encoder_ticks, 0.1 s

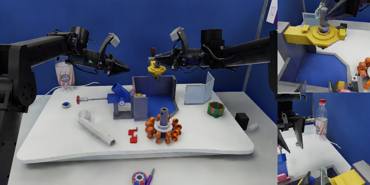R joints 7 110 87 10 -57 -14, 508 -89 207, 42 90 -13, 91 -42 2, 12. L joints -11 130 124 -38 60 42, 503 27 174, 13 -93 -34, -99 -14 0, 28. Camera -209 29 465, 88 -6 -48, -7 -100 0
2133,3300,3043,2163,1401,1887,12,1918,3522,3456,1617,2726,2523,28

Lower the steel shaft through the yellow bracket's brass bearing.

2133,3307,3041,2161,1400,1887,0,1918,3522,3456,1617,2726,2523,29
